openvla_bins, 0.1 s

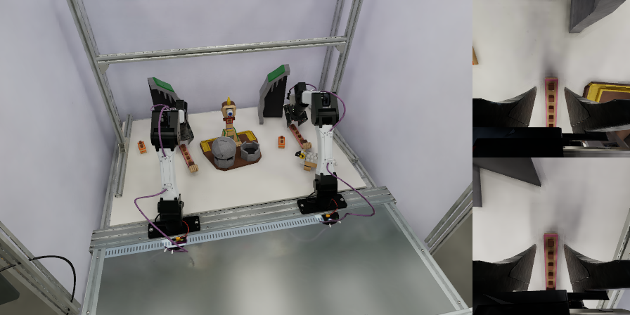R 309 -180 1593, -13 29 95, 97 -17 18, 59. L -275 -71 1474, -21 30 93, 91 -28 30, 60. Camera 999, 0 -73 -69

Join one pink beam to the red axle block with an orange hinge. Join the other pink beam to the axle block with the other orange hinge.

128 129 130 128 128 128 181 128 129 130 128 128 128 179
